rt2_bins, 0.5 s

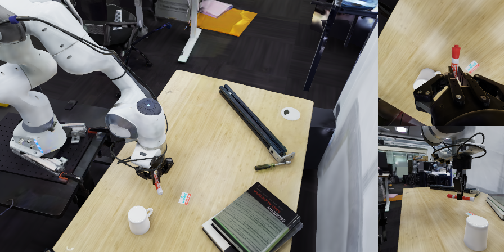R 498 -127 123, -1 -2 -100, 83 55 -2, 16. Camera 756 -743 1061, -15 69 -71, 98 21 0

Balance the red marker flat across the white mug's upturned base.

0 118 79 128 129 128 128 254
